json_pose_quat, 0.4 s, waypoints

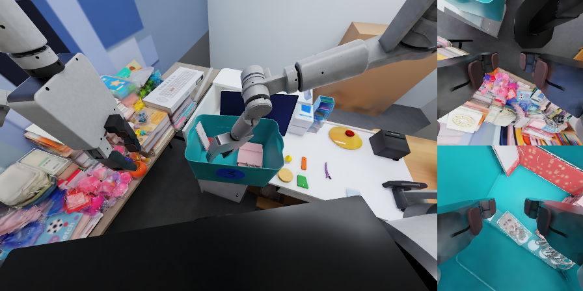R 451 -55 82, 26 22 -94, 27 -95 -14, 77. L 331 234 345, 0 1 -100, -100 5 0, 60. Base. Head -9 54. Camera 62 -10 745, 57 -8 -81, -14 -99 0
{"right": {"position": [0.451, -0.055, 0.082], "rotation": [0.092, -0.977, -0.124, -0.145], "gripper": 0.077}, "left": {"position": [0.331, 0.234, 0.345], "rotation": [0.004, -0.691, 0.723, 0.001], "gripper": 0.060}, "base": [0.000, 0.000, 0.000], "head": [-0.149, 0.950]}

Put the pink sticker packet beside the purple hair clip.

{"right": {"position": [0.418, -0.075, 0.097], "rotation": [0.015, -0.997, 0.044, -0.063], "gripper": 0.084}, "left": {"position": [0.331, 0.234, 0.346], "rotation": [0.002, -0.694, 0.720, 0.001]}, "base": [0.000, 0.000, 0.001], "head": [-0.149, 0.948]}
